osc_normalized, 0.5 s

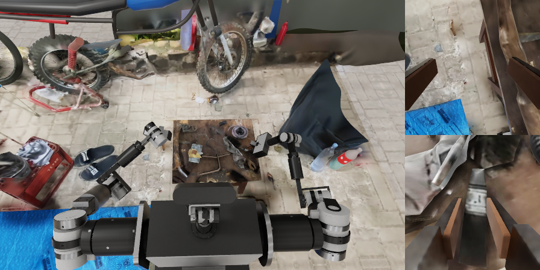R 593 -309 31, 21 51 -83, 93 -37 0, 22. L 639 225 116, 36 -8 -93, -21 -98 0, 70. Camera -172 16 1388, 55 -2 -84, -2 -100 1

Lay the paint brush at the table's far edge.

[0.003, -0.003, 0.082, 0.000, 0.000, 0.000, 0.53, 0.000, 0.000, 0.000, 0.000, 0.000, 0.000, -0.88]
